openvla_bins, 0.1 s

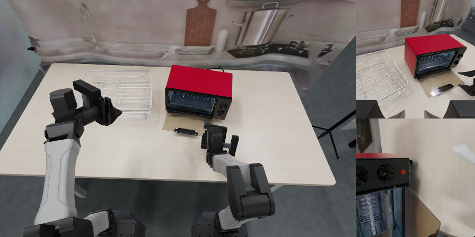R 128 57 957, 16 -39 91, -9 91 40, 71. L -230 -25 730, 53 -41 74, 83 40 -38, 30. Camera 892, 3 -57 -82

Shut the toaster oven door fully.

130 114 122 129 128 128 246 128 128 128 128 128 128 103
